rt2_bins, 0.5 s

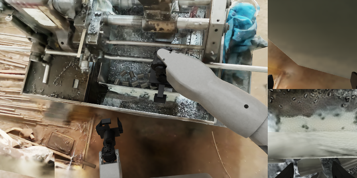R 691 -36 59, -17 5 -98, 29 96 0, 44. L 603 295 -204, 78 11 -61, 1 -99 -16, 89. Base. Camera 497 -52 882, 23 17 -96, -12 -97 -20

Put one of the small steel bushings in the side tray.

0 130 127 116 128 128 128 231 128 128 128 128 128 128 2 128 128 128
